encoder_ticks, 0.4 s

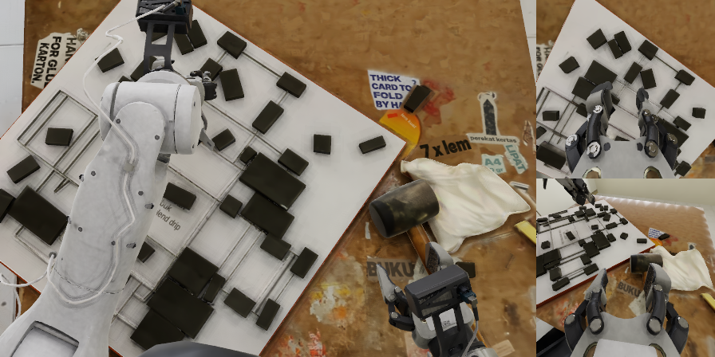R joints -103 -56 80 -121 -64 -19 19, 383 -111 116, 69 66 -30, 69 -73 -1, 66. L joints 64 -93 -87 -97 98 19 -80, 527 259 97, 55 17 -82, 30 -95 1, 39. Camera 184 4 981, 27 10 -96, 35 -94 0
872,1415,2957,671,1325,1837,2266,66,2778,994,1061,946,3161,2266,1132,39

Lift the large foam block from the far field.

1021,1408,2870,772,1348,1728,2290,65,2648,925,1065,1156,3242,2411,1109,38
